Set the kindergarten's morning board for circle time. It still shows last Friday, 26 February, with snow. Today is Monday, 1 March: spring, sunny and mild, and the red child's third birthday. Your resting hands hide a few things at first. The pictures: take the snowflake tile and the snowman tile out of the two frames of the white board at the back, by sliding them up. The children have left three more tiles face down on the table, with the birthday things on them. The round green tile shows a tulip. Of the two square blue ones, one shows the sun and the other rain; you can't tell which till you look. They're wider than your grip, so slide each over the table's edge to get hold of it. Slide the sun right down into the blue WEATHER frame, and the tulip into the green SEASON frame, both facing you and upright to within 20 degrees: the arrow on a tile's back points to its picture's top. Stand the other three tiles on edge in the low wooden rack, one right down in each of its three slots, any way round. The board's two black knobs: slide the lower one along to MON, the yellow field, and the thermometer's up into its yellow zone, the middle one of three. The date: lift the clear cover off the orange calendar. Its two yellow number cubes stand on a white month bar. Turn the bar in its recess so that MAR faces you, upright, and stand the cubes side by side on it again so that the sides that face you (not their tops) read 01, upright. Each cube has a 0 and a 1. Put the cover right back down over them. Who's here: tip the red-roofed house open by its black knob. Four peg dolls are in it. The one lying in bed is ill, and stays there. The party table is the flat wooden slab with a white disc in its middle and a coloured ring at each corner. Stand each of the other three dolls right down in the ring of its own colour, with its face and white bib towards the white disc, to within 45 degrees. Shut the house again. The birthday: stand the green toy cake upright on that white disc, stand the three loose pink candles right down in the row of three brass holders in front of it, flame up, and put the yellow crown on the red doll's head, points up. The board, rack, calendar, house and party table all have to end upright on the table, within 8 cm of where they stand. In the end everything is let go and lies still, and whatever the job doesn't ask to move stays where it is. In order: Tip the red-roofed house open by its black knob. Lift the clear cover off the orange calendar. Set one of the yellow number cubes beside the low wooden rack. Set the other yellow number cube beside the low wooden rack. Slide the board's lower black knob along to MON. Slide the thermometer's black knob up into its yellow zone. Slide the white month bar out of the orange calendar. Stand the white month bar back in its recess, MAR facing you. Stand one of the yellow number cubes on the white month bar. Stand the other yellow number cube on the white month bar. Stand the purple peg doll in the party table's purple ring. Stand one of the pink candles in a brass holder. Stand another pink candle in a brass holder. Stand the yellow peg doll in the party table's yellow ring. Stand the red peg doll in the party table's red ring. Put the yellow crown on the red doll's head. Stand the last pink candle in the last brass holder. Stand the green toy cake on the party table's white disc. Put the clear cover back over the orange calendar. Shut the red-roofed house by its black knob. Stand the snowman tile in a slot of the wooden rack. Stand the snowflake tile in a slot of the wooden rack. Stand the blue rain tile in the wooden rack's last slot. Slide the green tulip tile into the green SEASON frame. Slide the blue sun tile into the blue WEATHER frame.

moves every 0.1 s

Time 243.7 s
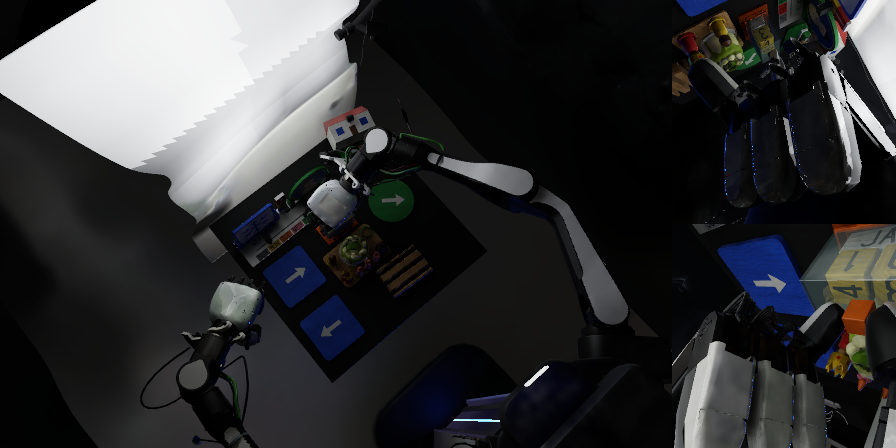C573 R499826352526591466579501562013 L457806290562578491515499599019

R500506500
R500505500
R500504500
R500502500
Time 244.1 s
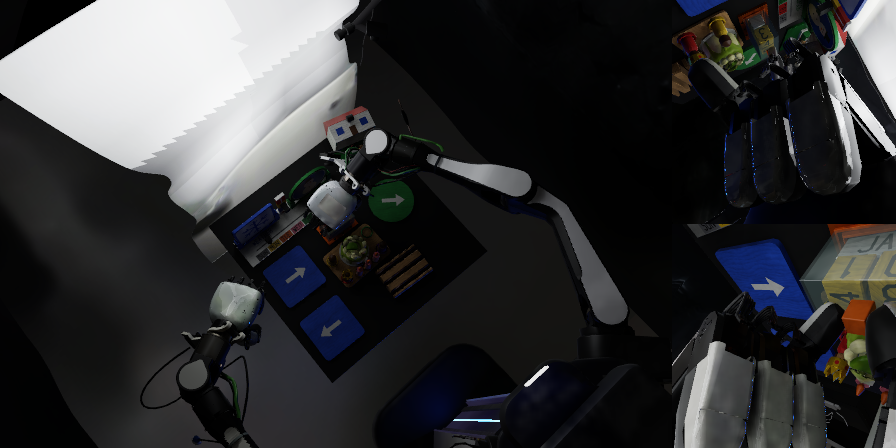C573 R499828353525591466579501561013 L457806290562578491515499599019

hold
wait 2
R500501500501500500519
R500501500501500500519
R501500500501500500514
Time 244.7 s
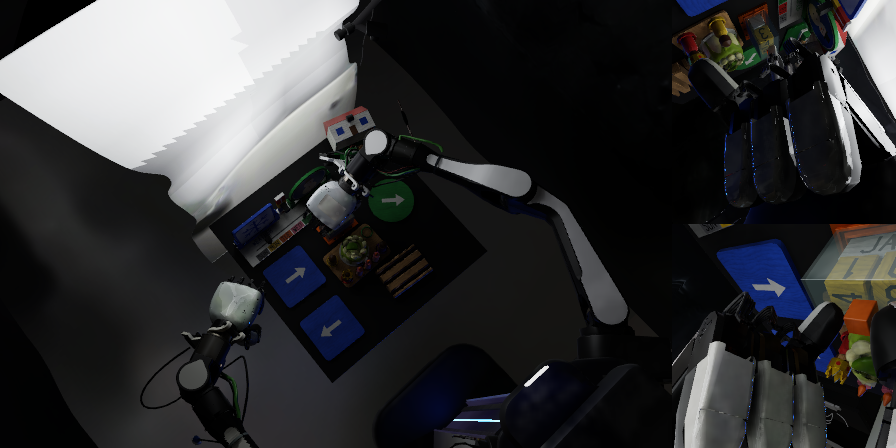C573 R498828352525591466579501562018 L457806290562578491515499599019

R501500500500500500509
R501500500500500500507
R500500501500500500505
R500500501500500500505
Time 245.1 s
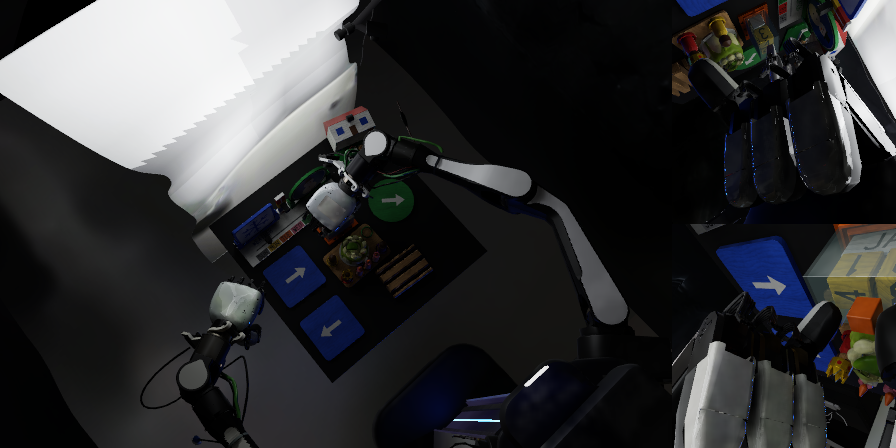C573 R498828352525591466579501562022 L457806290562578491515499599019

R500500501500500500505
R501495501500500500505
R501490502
R502484511503501503500
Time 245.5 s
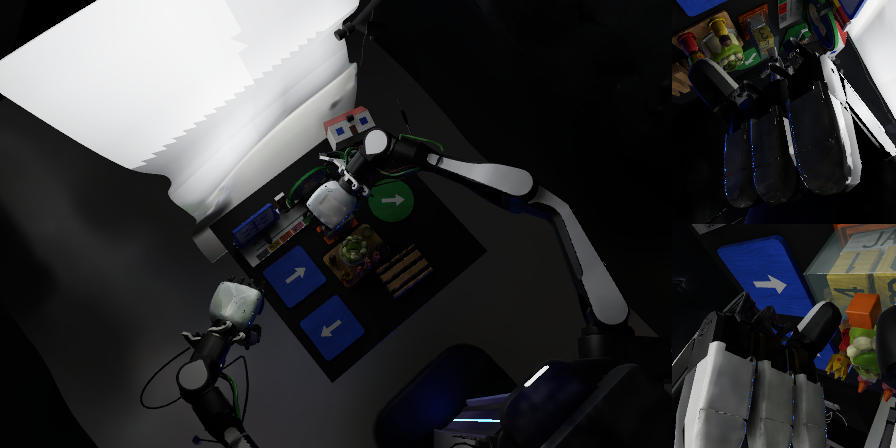C573 R498826352525591467578501562022 L457806290562578491515499599019

R502480519505501507500
R506484531508503509508
R509489539509505510508
R510493536507505508507
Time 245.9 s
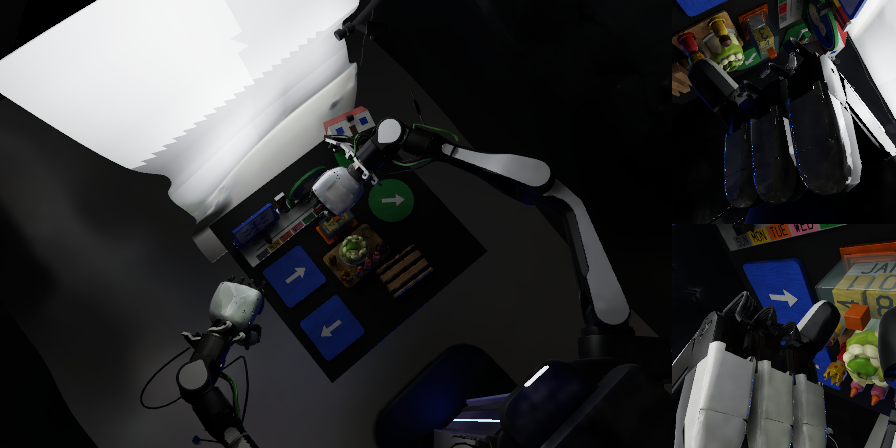C573 R499820363512597477579504561025 L457806290562578491515499599019

R510494536508506507506
R508494537510506508505
R508494533509505508505
R509494534509505507500
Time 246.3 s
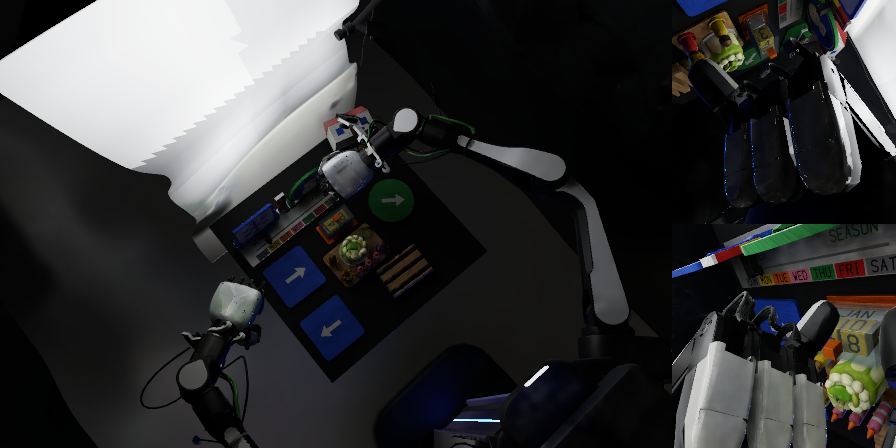C573 R501817375500599490582506557026 L457806290562578491515499599019

R510494538510506507500
R509494536509506506500
R510495535509506505500
R509495537510506505500
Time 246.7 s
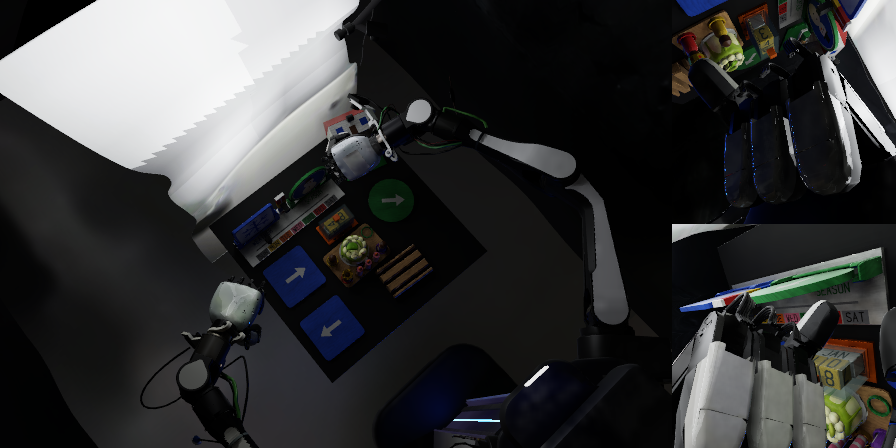C573 R503815388491599504585506552026 L457806290562578491515499599019

R509495537511506504500
R507497524506504502500
R507498521506504502500
R506497522507504502500
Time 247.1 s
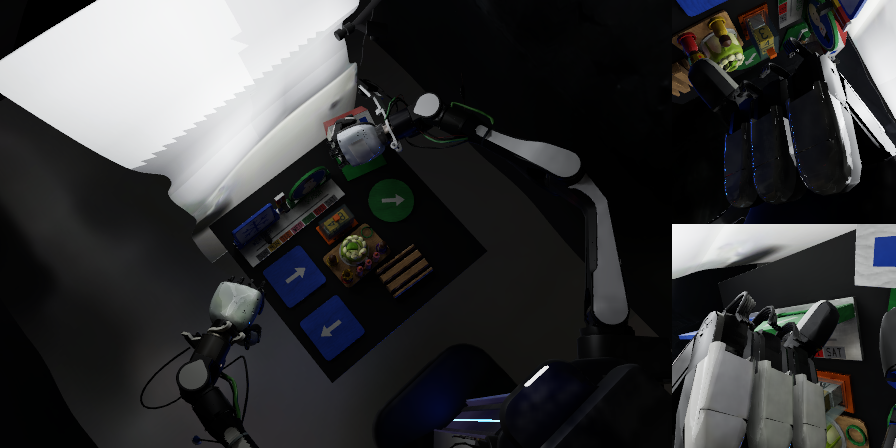C573 R505813399487598516587504548026 L457806290562578491515499599019

R506498522506504502500
R505498519505503502500
R505499516505503501500
R504499512504502501500
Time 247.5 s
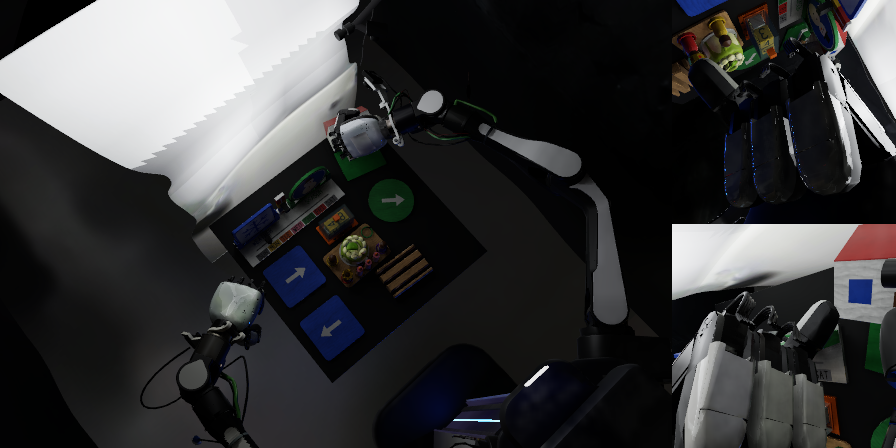C573 R507812405485596524589502546026 L457806290562578491515499599019

R502499509503502501500
R501499509503502500500
R501499509503502500500
R500499508503501501500
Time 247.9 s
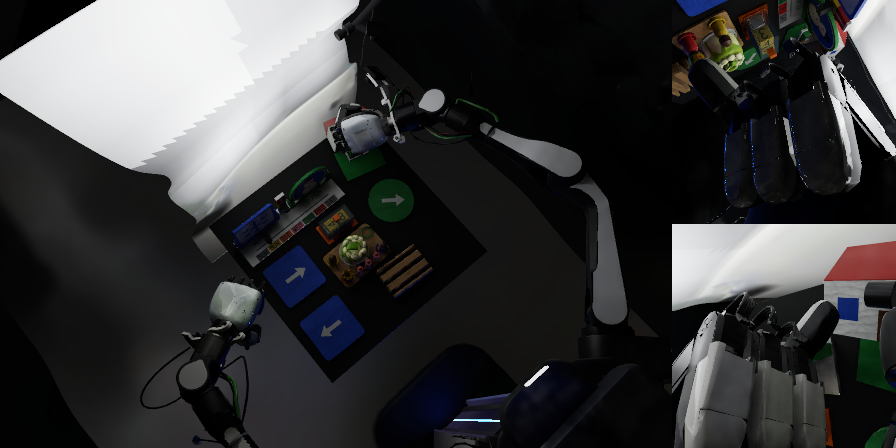C573 R507812409485595529590501544026 L457806290562578491515499599019

R500500507503501501500
R500501505
R500501502
hold
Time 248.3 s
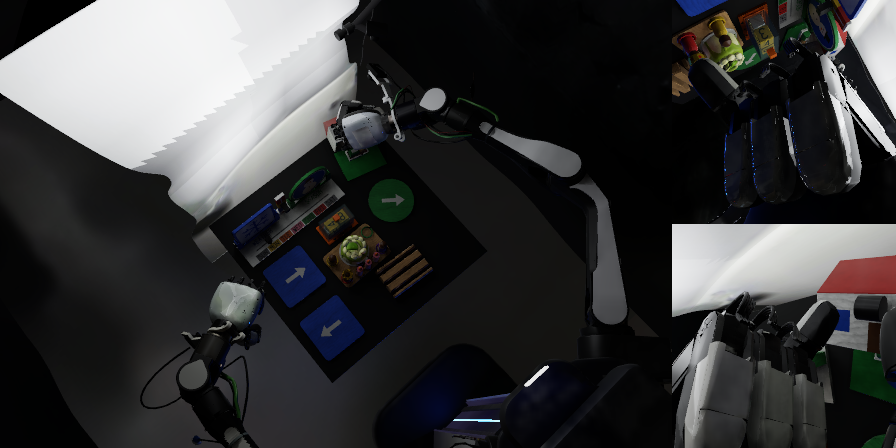C573 R508812411485594531590500543026 L457806290562578491515499599019

hold
hold
hold
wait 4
R499504501
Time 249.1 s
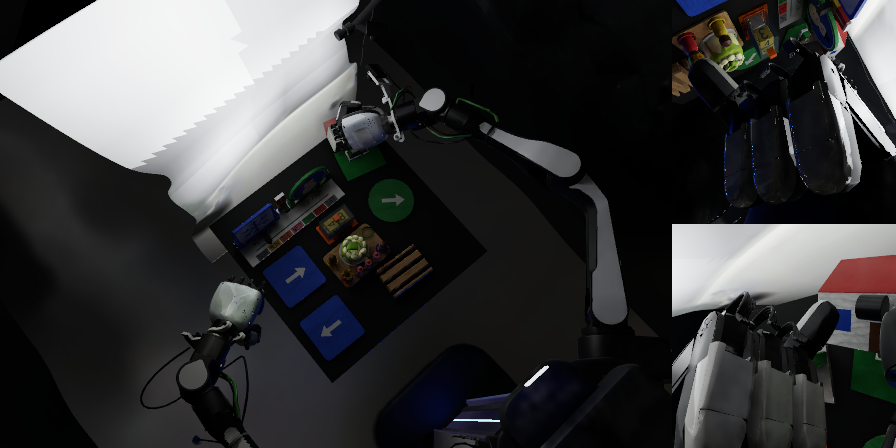C573 R508812411485594531590501543026 L457806290562578491515499599019

R498509502
R499508501
R498507500
R497506501
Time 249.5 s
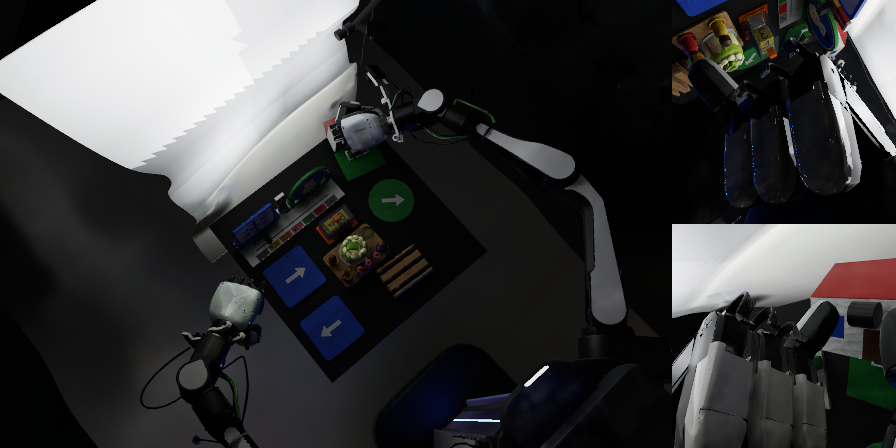C573 R507815412485594531591501542026 L457806290562578491515499599019

R498508502
R498508502
R498507500
R498506500
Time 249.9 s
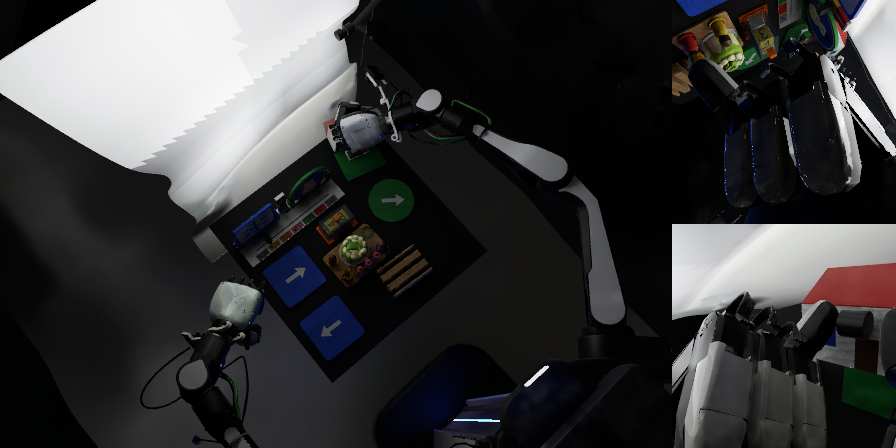C573 R507817413485594531591500542026 L457806290562578491515499599019

R498505500
R499503500500499500472
R499501499500499500472
R500500499499500500484
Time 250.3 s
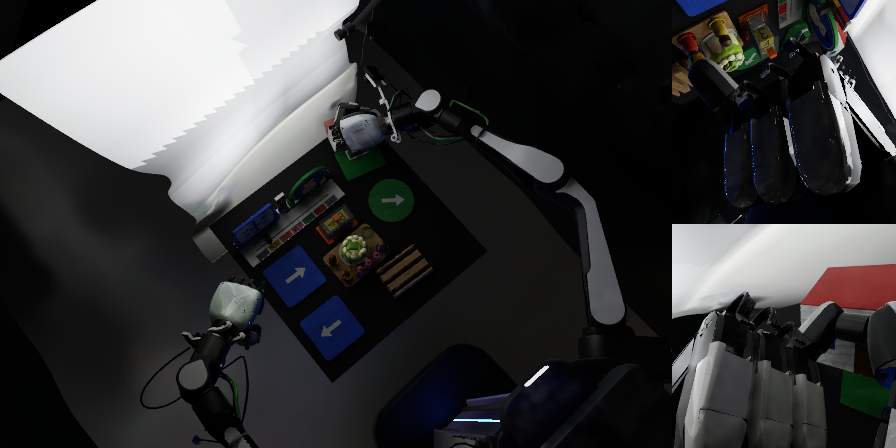C573 R507818413485594531590500543015 L457806290562578491515499599019

R500500499499500500489
R499500499500500500489
R500500499500500500489
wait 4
R502498498499500499490
R504497497498500499490
R506497491495500498490
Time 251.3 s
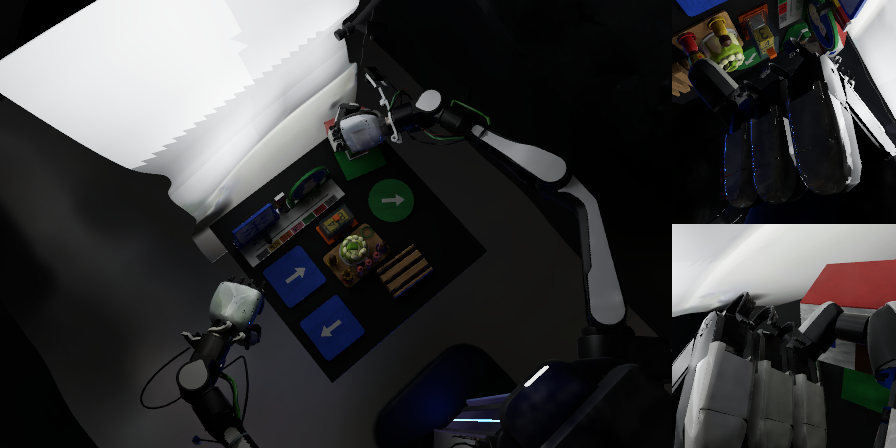C573 R507818412486595529591500542015 L457806290562578491515499599019

R508499486492500497490
R511500479489499495490
R513501474487499494490
R515507472488499494490
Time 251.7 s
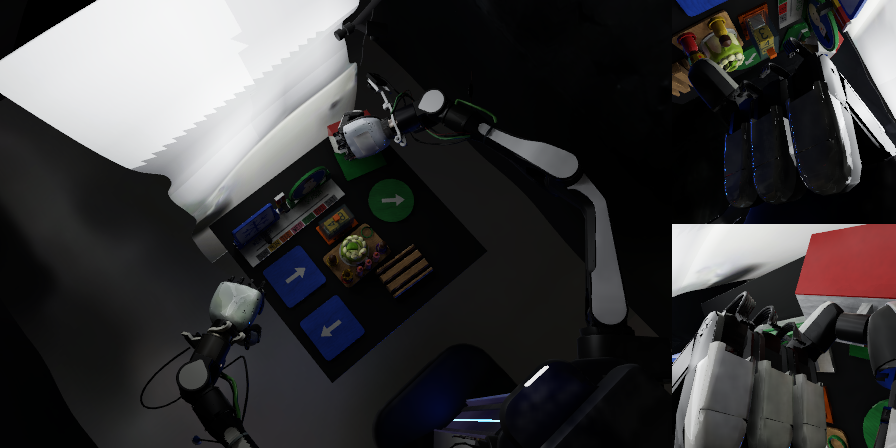C573 R511818403493599514591501542015 L457806290562578491515499599019

R517511473490499495490
R516515474495500497490
R516518475
R515523476
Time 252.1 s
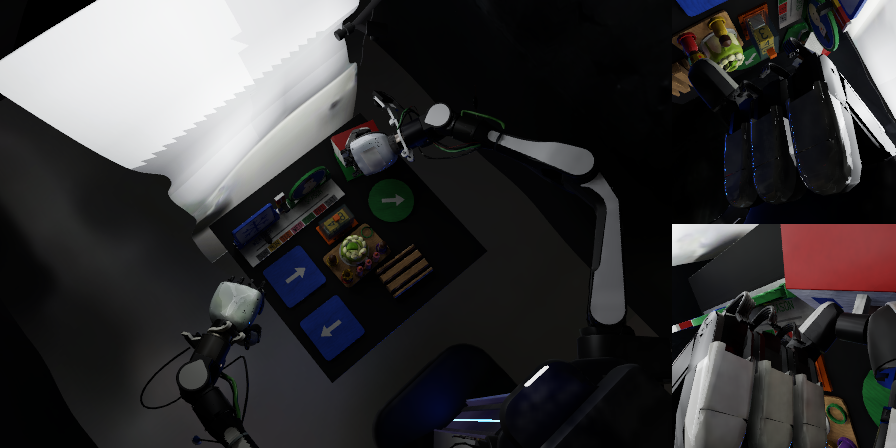C573 R516824393495600507590501543015 L457806290562578491515499599019

R513524480
R510517488
R506514491
R504513492499500500490
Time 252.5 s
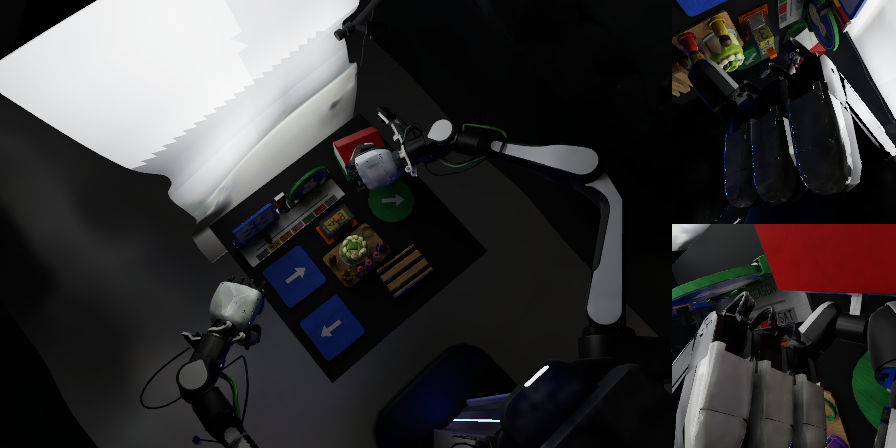C573 R518830387496600506591501542015 L457806290562578491515499599019

R503514491
R503512493
R502508496
R501507497
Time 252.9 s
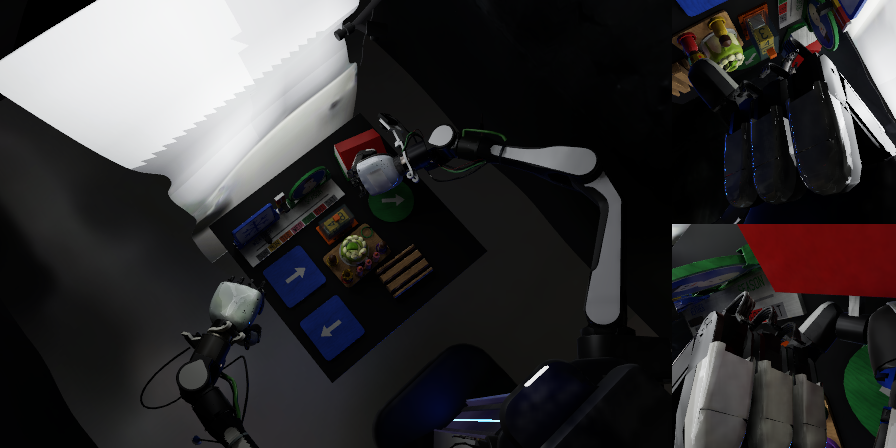C573 R519833385496600506590501543015 L457806290562578491515499599019

R501507497
R501508496
R501507497
R501507497
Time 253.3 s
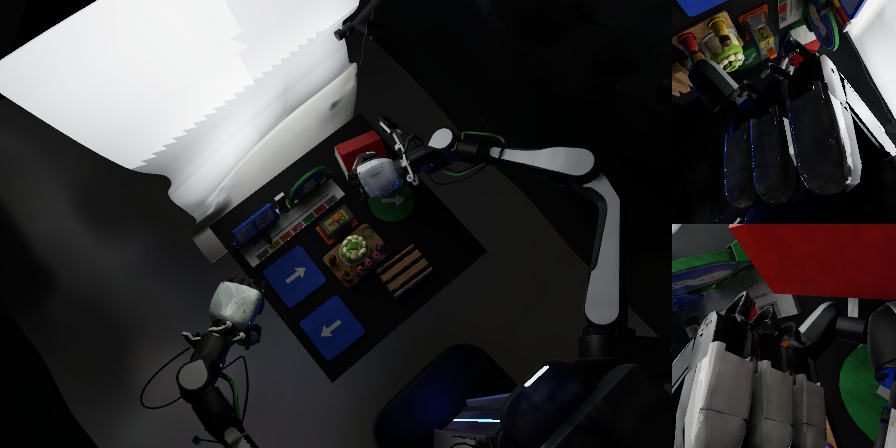C573 R520836384496600506591501542015 L457806290562578491515499599019

R501506498
R501505498
R501504499
R501503499
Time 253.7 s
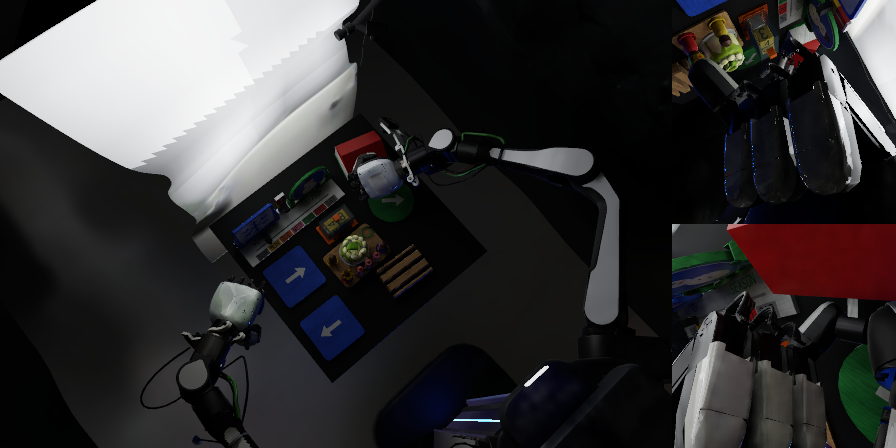C573 R520836384495600506591502542015 L457806290562578491515499599019

R501503498
R501503498
R501503499
R501503499
R501503499
R501503499500499499519
R500503498500499499519
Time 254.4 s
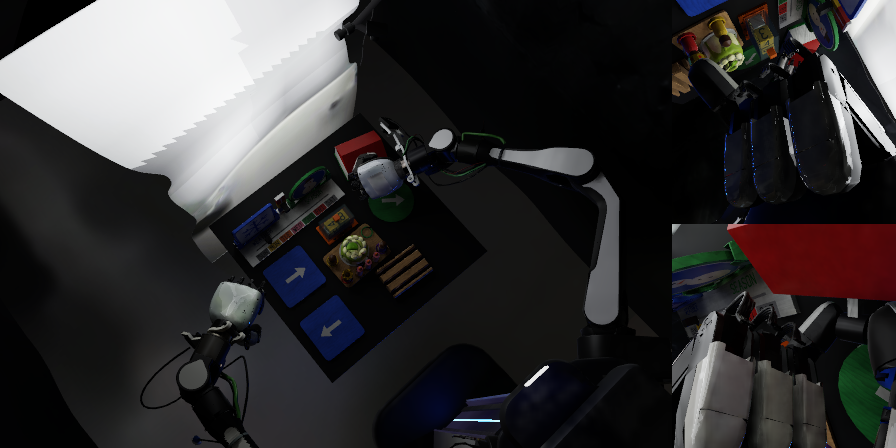C573 R520837384496600506590501543017 L457806290562578491515499599019

R500503497500499499514
R499499500500500500509
R500497502500500500507
R500498502500500500506
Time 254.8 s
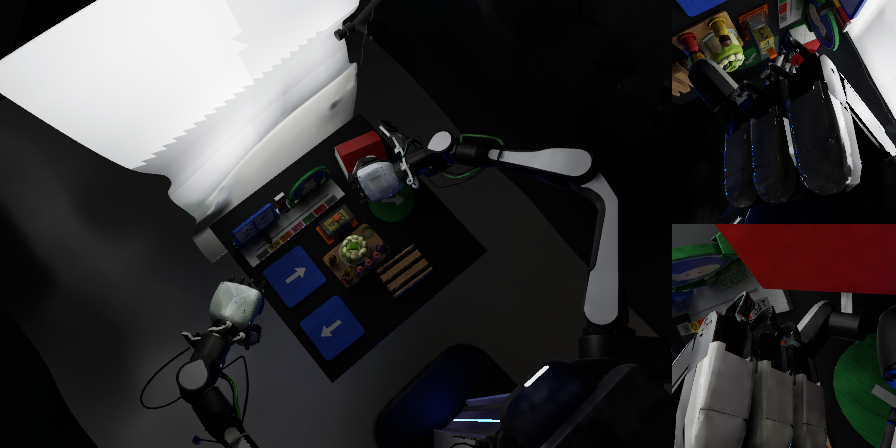C573 R520838383497600506590500543024 L457806290562578491515499599019

R500498502500500501505
hold
R502493499 L500499512502499501510
R504487497501501500500 L500499525504498501510
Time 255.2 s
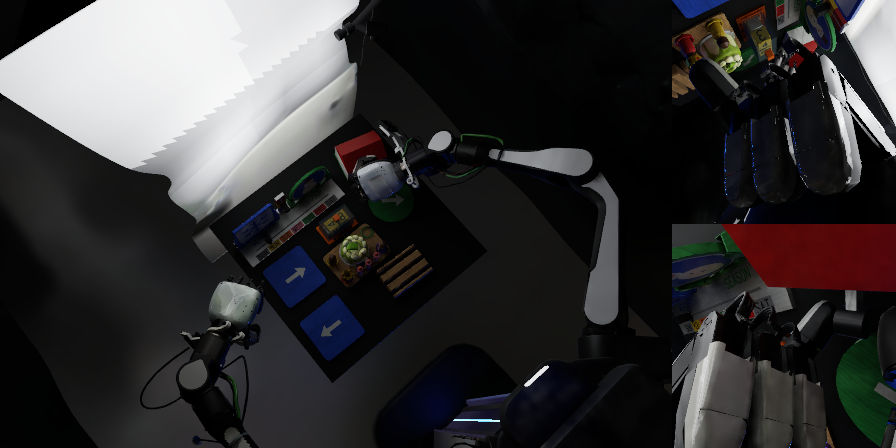C573 R520837382497600505590501543024 L456806291561579493513498599021

R509482495499502500500 L499499534505496502508
R513481493496502500500 L500499540506495501506
R516481495495502500500 L499498542506495501505
R521481497493504499500 L499498541505494501500
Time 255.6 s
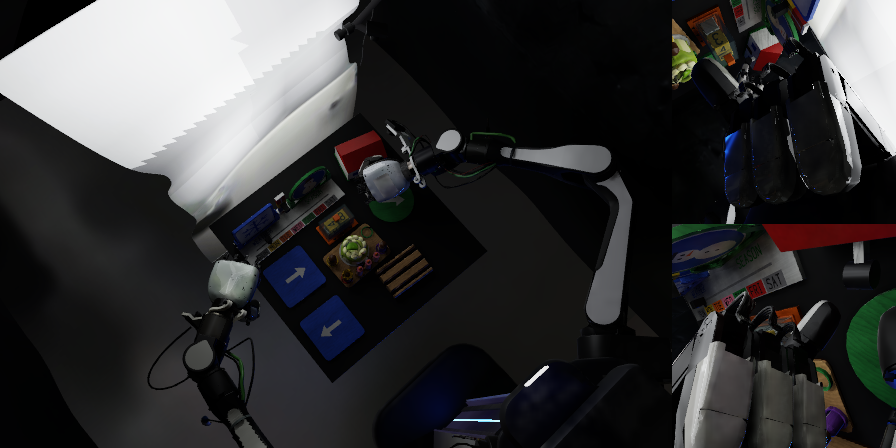C573 R524830379498600498591503540024 L455805305560580504506491599024

R526481497490505498500 L499498542505494501500
R528480499489506498500 L501497542506494501500
R519486503494504499500 L501498527504496501500
R519487504494504500500 L503498527503496500500
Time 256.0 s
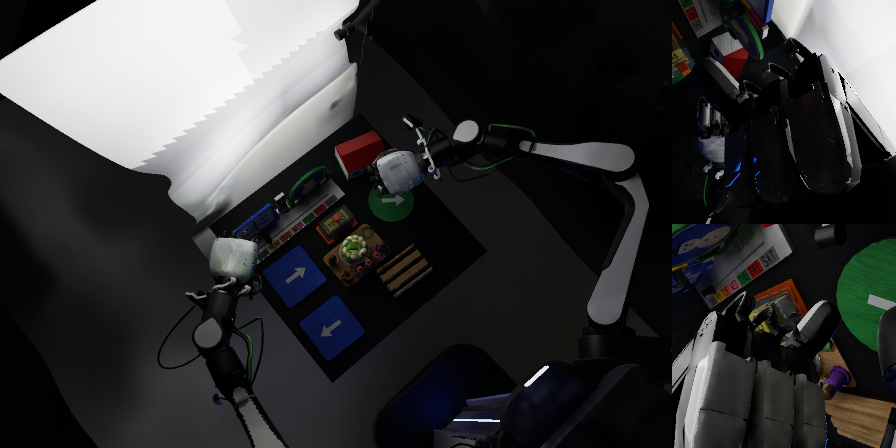C573 R533825378500599486594505534024 L455804318558580513498485599024

R523485501491506498500 L501498533504494500500
R526483498489506498500 L500497540505492500500
R518487503495504500500 L504498528503496500500
R520489505494505499500 L505499528502495500500
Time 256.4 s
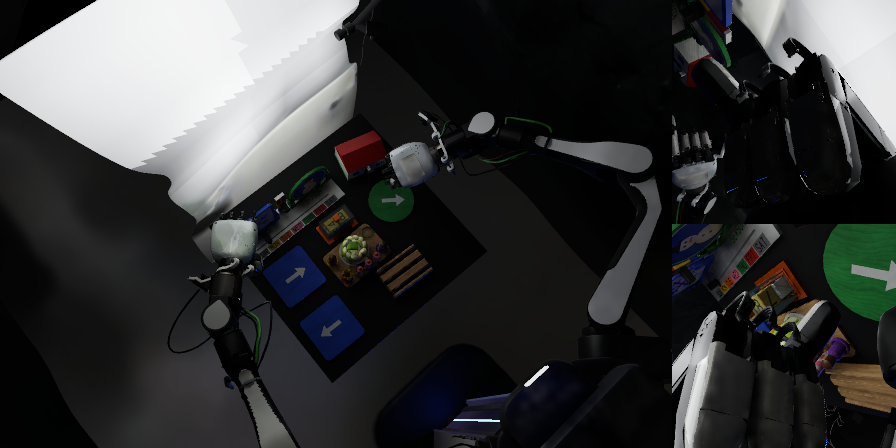C573 R540820377501596473596506527024 L454803329556580522490480598024

R523487502491507498500 L504498534503493499500
R526484502490507498500 L503497539503491499500
R518489504494505499500 L506499528502495499500
R519489507495506499500 L509499529502495499500
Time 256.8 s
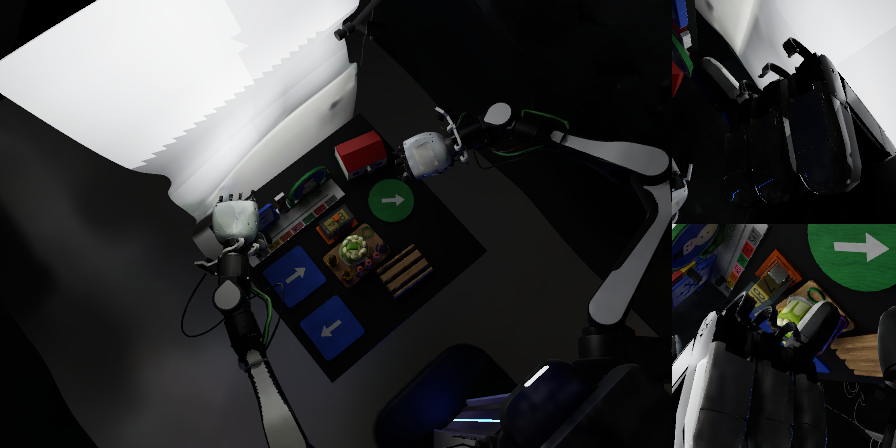C573 R548815377501592461598507517024 L455803341555578530480477595024

R523488506492508498500 L508500534501492499500
R526485506490508497500 L507500539501489499500
R518490507495506498500 L511499528501495499500
R518491507496506499500 L516501528500495498500
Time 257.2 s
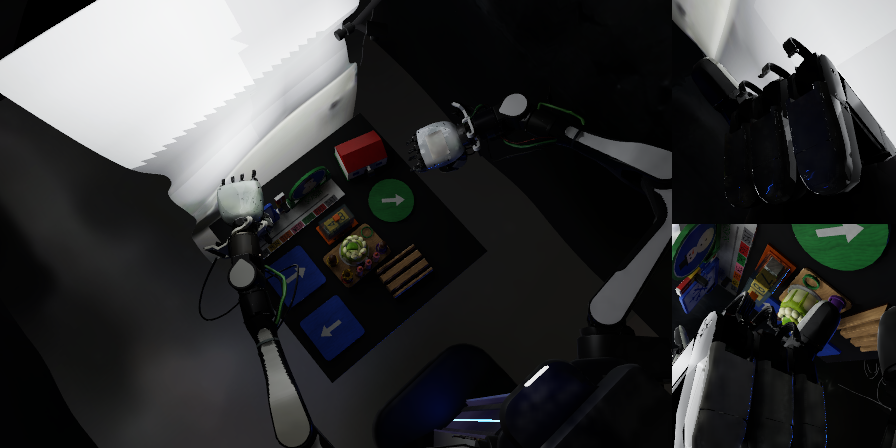C573 R555811378500587451600505508024 L457803352552577537469477592024

R522489504492508498500 L516503532499491498500
R526487504490508498500 L516503536498488497500
R523489506493507498500 L527505537497490496500
R519492507495506498500 L532506536496490496500
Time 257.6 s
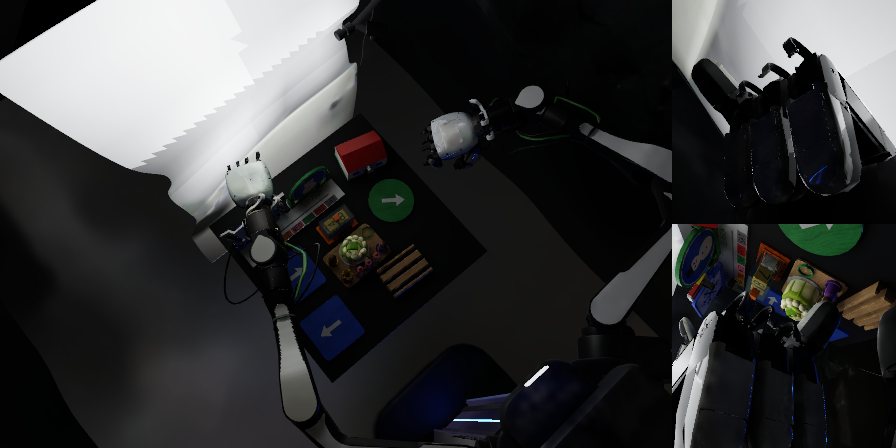C573 R563807378497581441600502498024 L461804363548577543453481586024

R514494505496505499500 L533506532495490495500
R508496503498503499500 L533507526494491496500
R504498501 L532507520494493497500
L528506515495495498500
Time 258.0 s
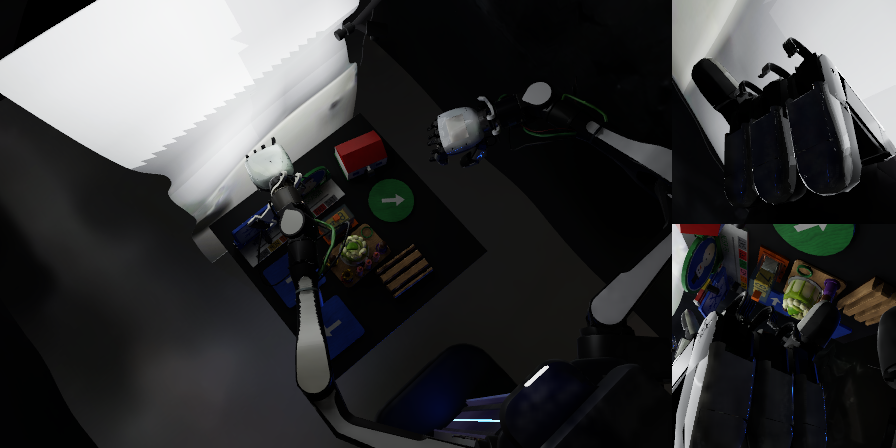C573 R565806379496579439600500494024 L472807371546578542442490581024

L523504512496496498500
L518503509496496498500
L511502506498498499500
L510501505499499499500
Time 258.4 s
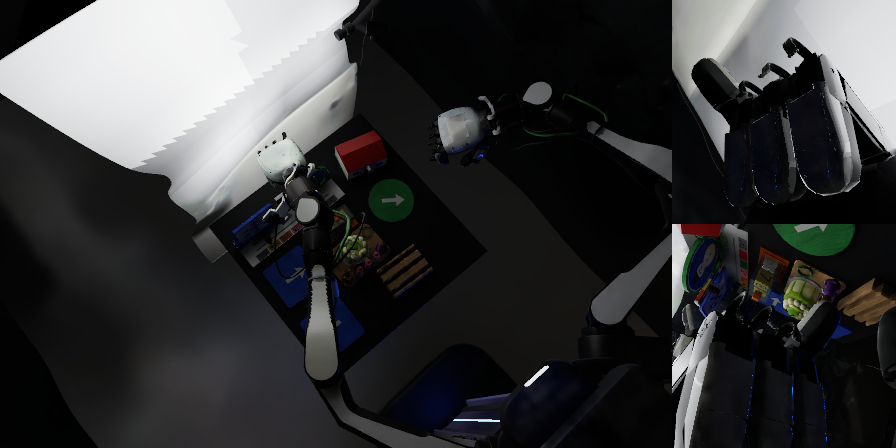C573 R566806379496579439600500494024 L477809374546579541439495579024

L509502503498498499500
L508502503498498499500
L510501504498499499500
L510501503498499499500
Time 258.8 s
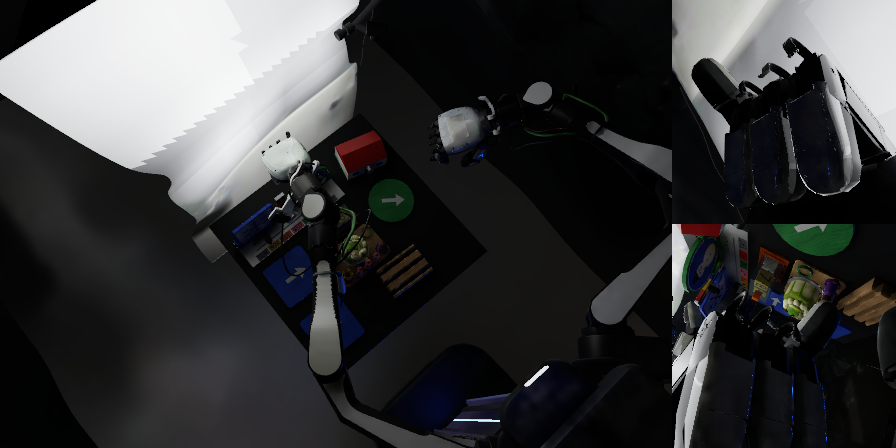C573 R566806379496579439600500494024 L480810374546579540437498577024

L510501503498498499500
L507501503
L504500502
L502499501
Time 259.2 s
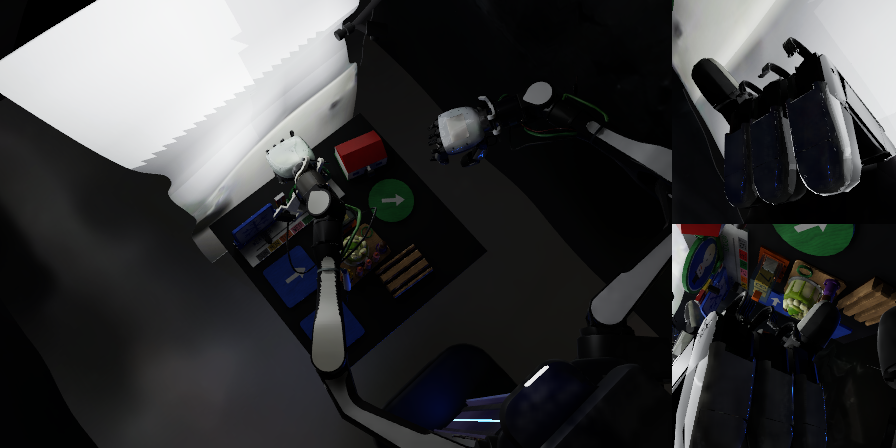C573 R566806379496579439600500494024 L482810375546580539436499577024

hold
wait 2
L501506500
L501511500
L501516499
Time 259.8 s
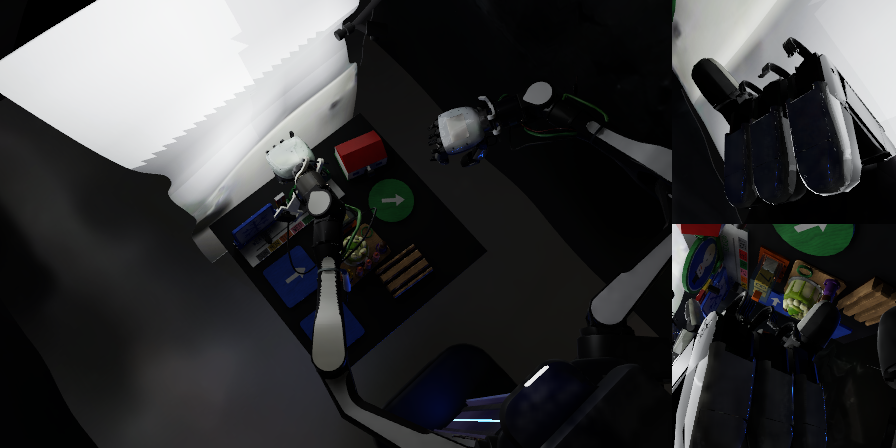C573 R566806379496579439600500494024 L482812375546579540435499576024

L501518499
L500516500
L500512500
L500509500
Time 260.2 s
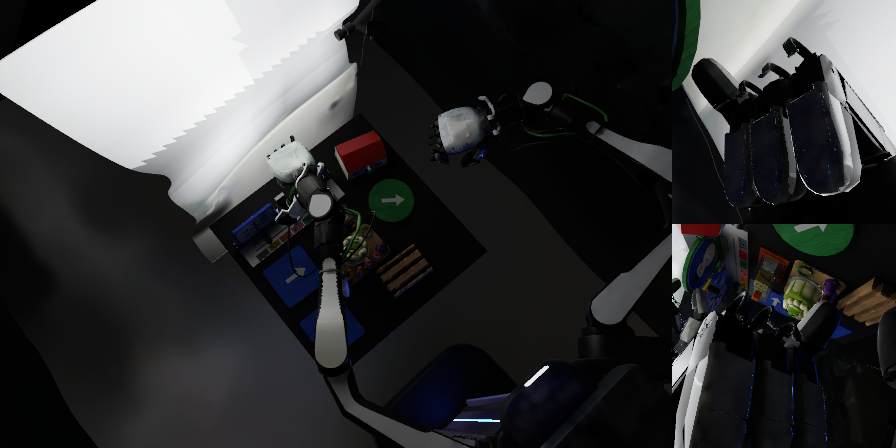C573 R566806379496579439600500494024 L482817375546579540435499576024

L501509500
L501509500
L501510500
L501507500
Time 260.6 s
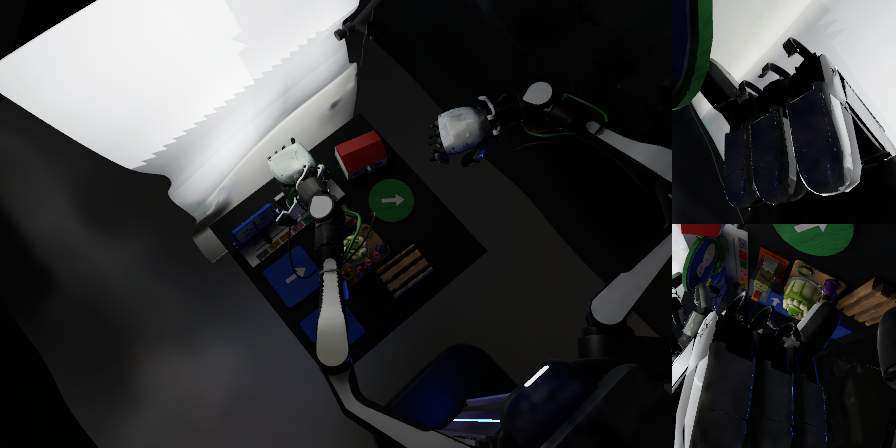C573 R566806379496579439600500494024 L482819375546579540435499576024

L500505500
L500504500
L500503500500501500474
L501502500499501500474
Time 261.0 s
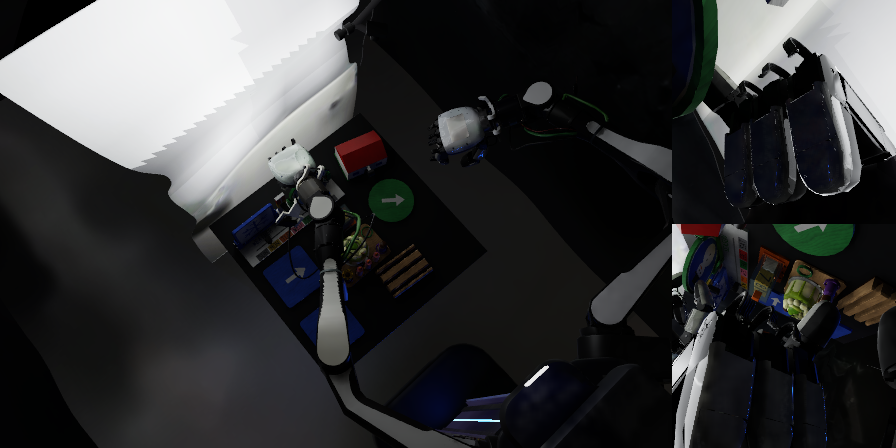C573 R566806379496579439600500494024 L482820375546579540436499577011

L500501500499500500486
hold
hold
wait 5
L498495499
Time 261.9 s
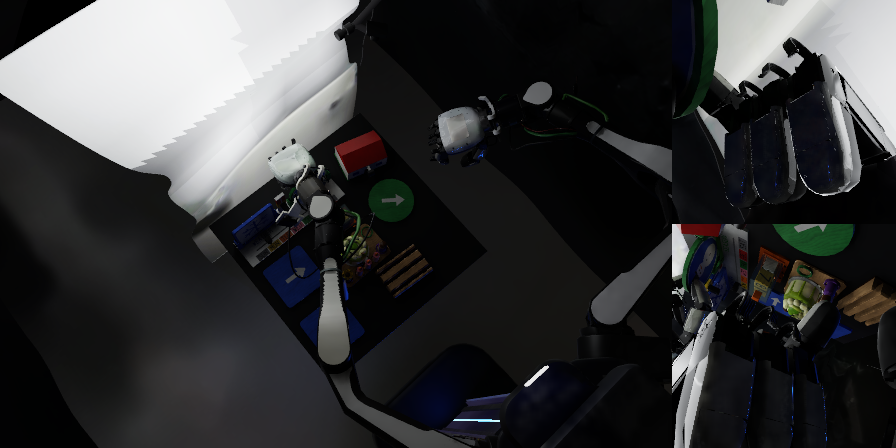C573 R566806379496579439600500494024 L482821375546580539436500577006

L496490498
L496481498
L499472500
L508464498504500499498
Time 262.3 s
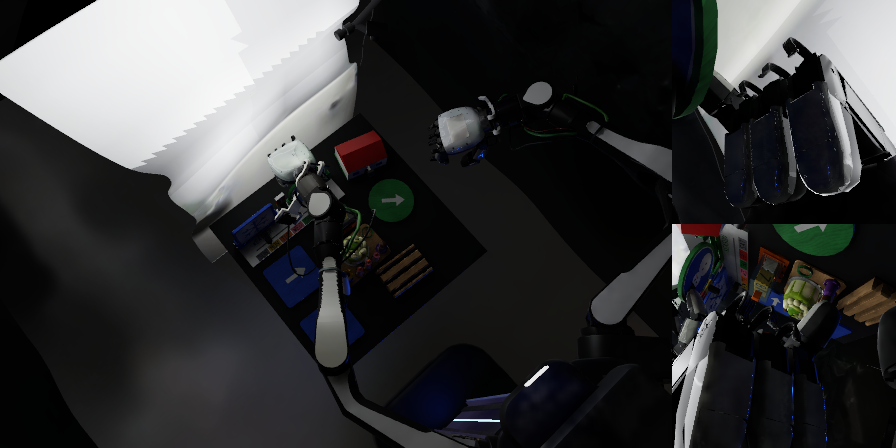C573 R566806379496579439600500494024 L483814375546580539436500577006

L517462494505501498498
L525471487505503498498
L528479483505504498498
L528484480504504499498
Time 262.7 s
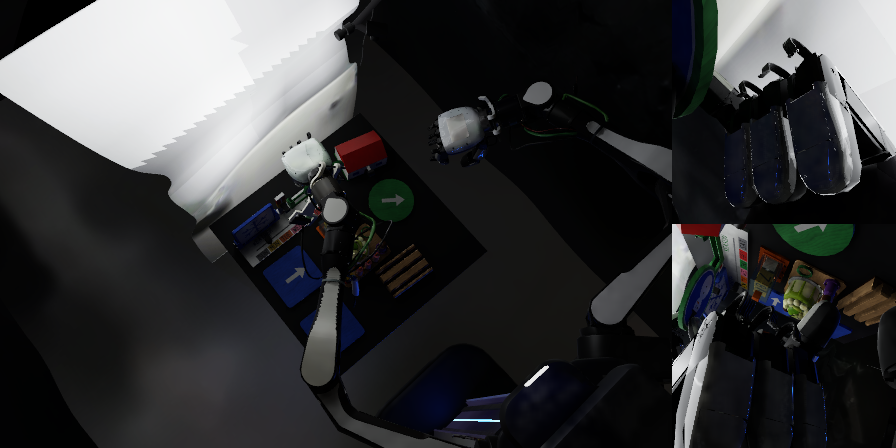C573 R566806379496579439600500494024 L493804371550576542439497579006

L517490485
L518493483502501500498
L523493480503501499498
L528493475503502499498
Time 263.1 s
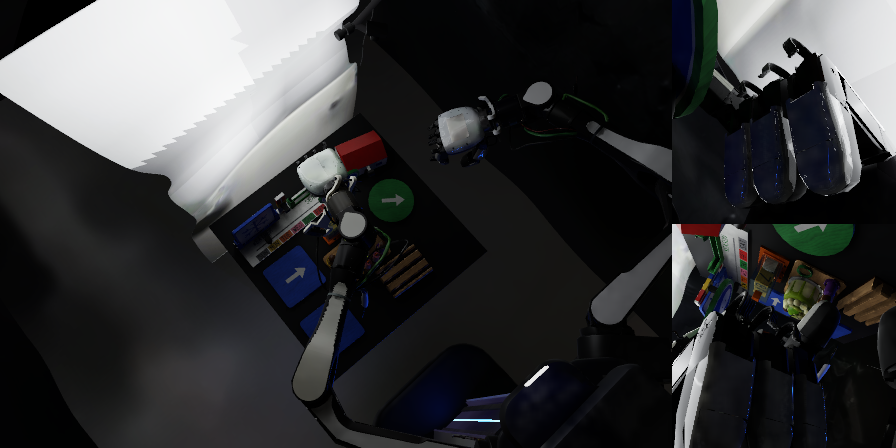C573 R566806379496579439600500494024 L502801365552573544440495580006

L521496482502502499498
L519497480503502499498
L522497477504501499498
L526497472503501499498
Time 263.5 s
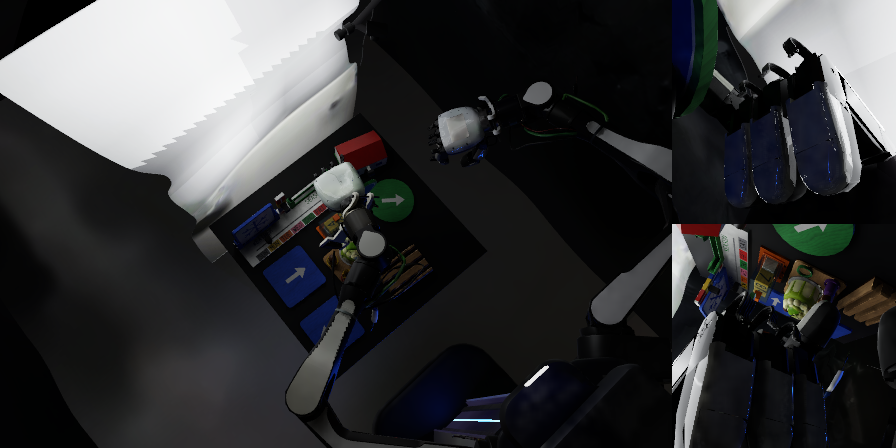C573 R566806379496579439600500494024 L511799357554570547441492580006

L519498480
L518499479502501498498
L520500475503500498498
L524502470503501498498
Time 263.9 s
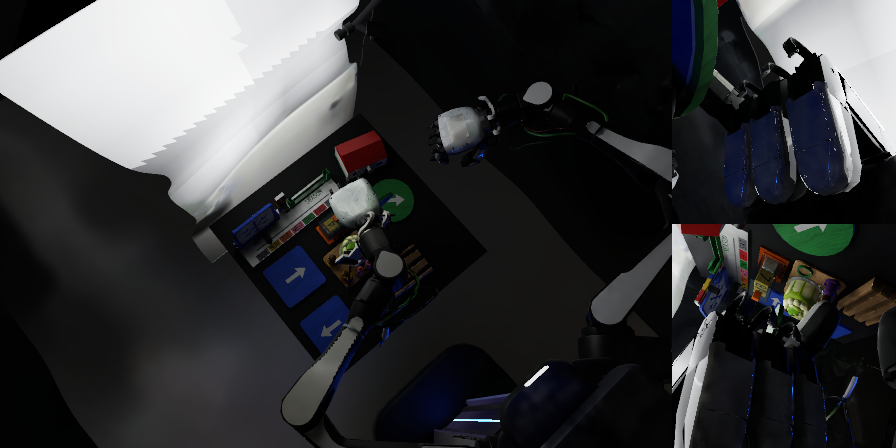C573 R566806379496579439600500494024 L520799349557566549441491580006

L519502478502502498498
L516504477501501498498
L517506474501500498498
L521508469501500497498
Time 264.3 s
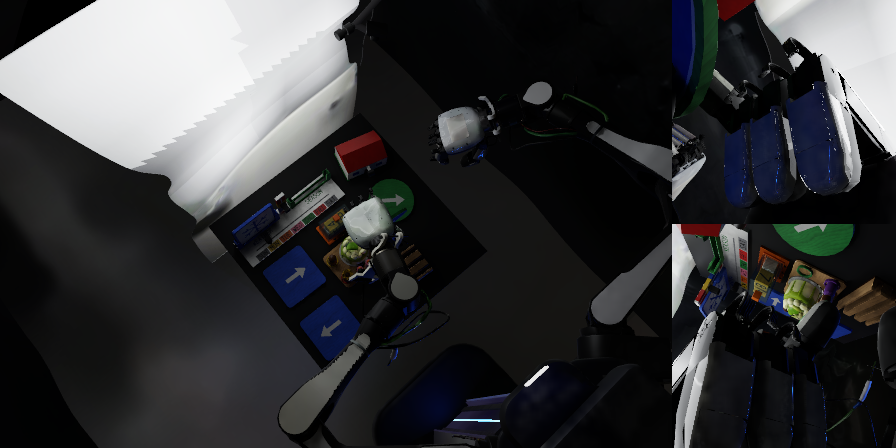C573 R566806379496579439600500494024 L527801340559563550441492580006

L517506477
L514509477499501498498
L513511475499500498498
L514514472498500498498
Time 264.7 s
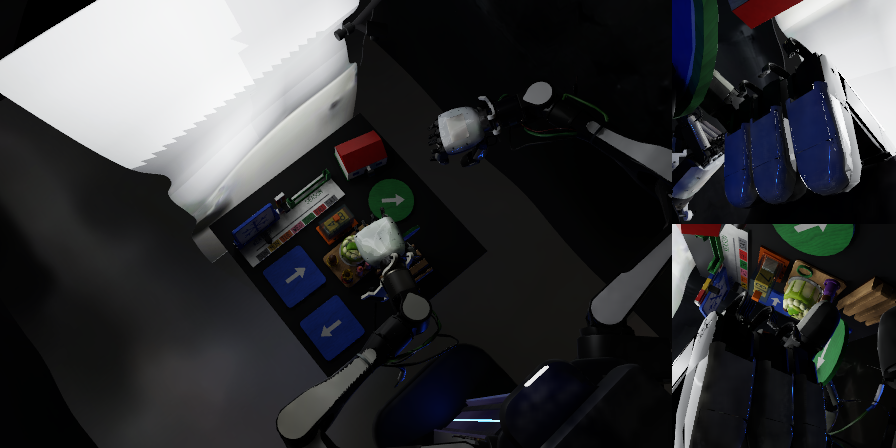C573 R566806379496579439600500494024 L533805331562561549441495581006

L513512477
L509510483499500499498
L507510487499500498498
L505509490498500499498
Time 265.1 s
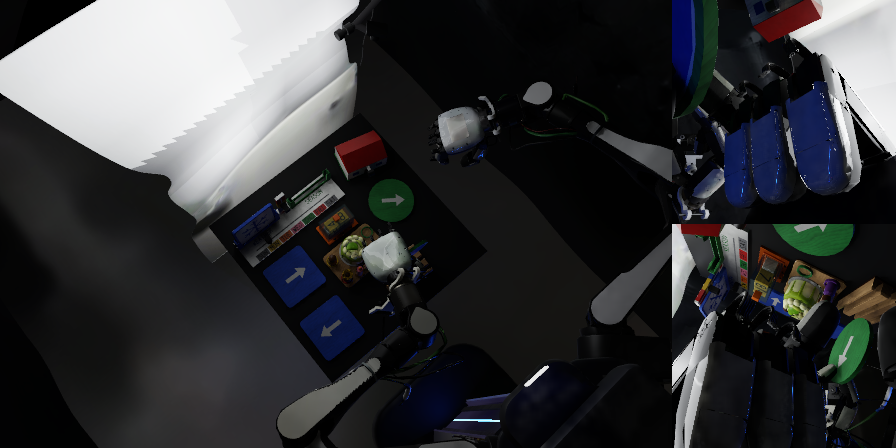C573 R566806379496579439600500494024 L537810325563561548441498581006

L504508491
L504506494499501499498
L505505495
L504505495
